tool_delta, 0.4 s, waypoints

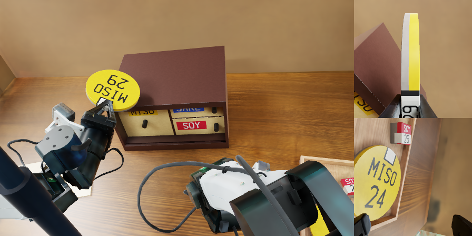R 152 577 288, 88 42 22, 41 -91 7, 64. L -238 451 508, 14 -2 99, 44 -90 -8, 12. Camera 700, -12 71 70, 99 16 0

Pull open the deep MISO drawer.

R559472450531518541499 L528511476486475542488
